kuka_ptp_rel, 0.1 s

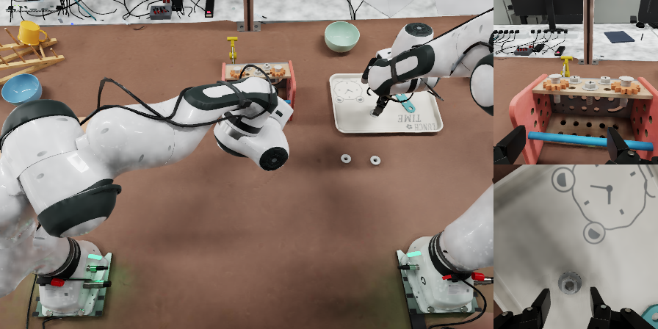R joints 18 20 -10 -131 5 151 -56, 525 -455 40, 1 -2 -100, 87 -49 2, 50. L joints -91 32 31 -108 68 133 -123, 468 -7 186, 87 12 -48, 12 -99 -4, 89. Camera -188 -2 1049, 44 2 -90, -1 -100 -2

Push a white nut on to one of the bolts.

R: PTP_REL {A1 -0.12, A2 0.16, A3 0.14, A4 -0.03, A5 -0.01, A6 0.19, A7 0.00}
L: GRIP(89.6)
